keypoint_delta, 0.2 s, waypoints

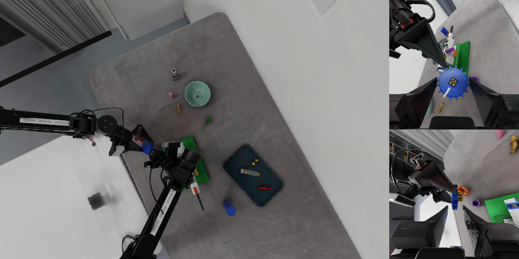R -161 773 -9, -68 62 39, 69 72 7, 32. L -198 795 21, 77 51 -39, -64 64 -42, 71. Camera 936, 0 99 11, 100 0 0

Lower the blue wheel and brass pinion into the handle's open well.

R492508503501501502494495501 L500500500526474517473527482
